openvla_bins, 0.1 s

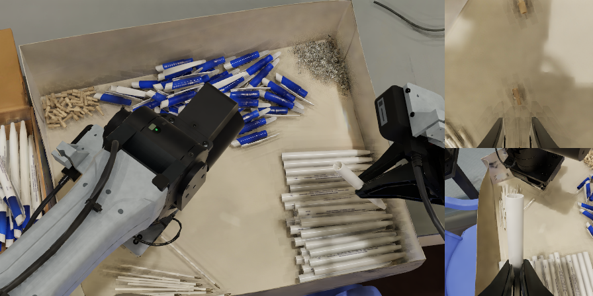R 141 35 703, -83 33 46, -5 -85 52, 8. L -100 75 848, -24 24 94, 59 -73 34, 21. Camera 856, 0 -29 -96

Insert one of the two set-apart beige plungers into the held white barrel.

128 128 128 128 128 128 0 126 128 128 139 115 129 56
